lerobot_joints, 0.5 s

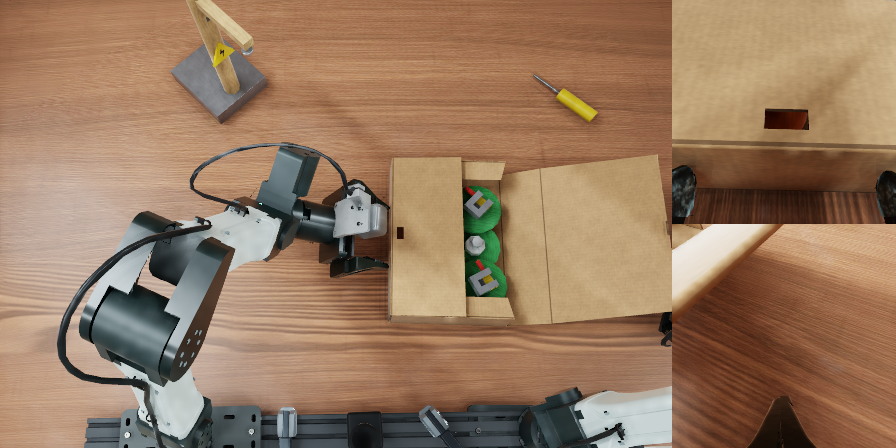R joints -70 109 51 -47 -60 -107, 220 -431 38, 78 42 -47, 47 -88 -2, 0. L joints -26 109 48 5 55 51, 282 -29 48, -5 -86 -51, -100 5 1, 80. Camera 20 2 890, 32 4 -95, -1 -100 -5
{"right_j1.pos": -69.7, "right_j2.pos": 108.6, "right_j3.pos": 51.3, "right_j4.pos": -47.2, "right_j5.pos": -59.9, "right_j6.pos": -107.1, "right_grip.pos": 0, "left_j1.pos": -25.6, "left_j2.pos": 109.4, "left_j3.pos": 48.0, "left_j4.pos": 4.6, "left_j5.pos": 54.9, "left_j6.pos": 50.7, "left_grip.pos": 85}

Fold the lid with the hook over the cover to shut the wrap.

{"right_j1.pos": -64.2, "right_j2.pos": 88.7, "right_j3.pos": 51.5, "right_j4.pos": -61.4, "right_j5.pos": -59.9, "right_j6.pos": -101.2, "right_grip.pos": 0, "left_j1.pos": -25.6, "left_j2.pos": 109.4, "left_j3.pos": 48.0, "left_j4.pos": 4.6, "left_j5.pos": 54.9, "left_j6.pos": 50.7, "left_grip.pos": 85}
